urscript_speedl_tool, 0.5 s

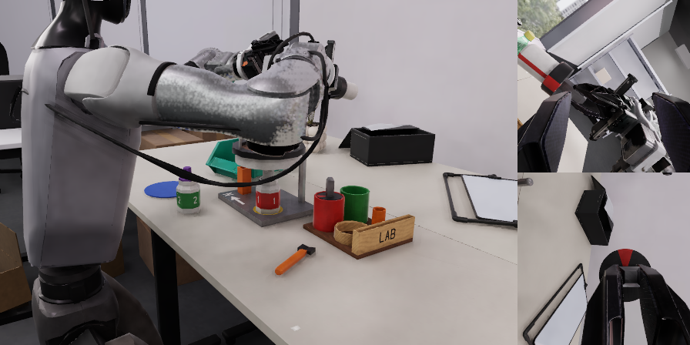R 116 74 788, 30 26 92, 13 -96 23, 12. L 59 34 856, 73 -13 -67, -45 -83 -34, 56. Camera 327, 0 29 96, 100 0 0

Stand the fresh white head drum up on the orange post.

speedl(in_tool([0.029, 0.028, -0.002, -0.27, 0.17, -0.64]), a=5) # right
rq_move(255) # right
speedl(in_tool([0.000, 0.000, 0.000, 0.00, 0.00, 0.00]), a=5) # left
rq_move(82) # left
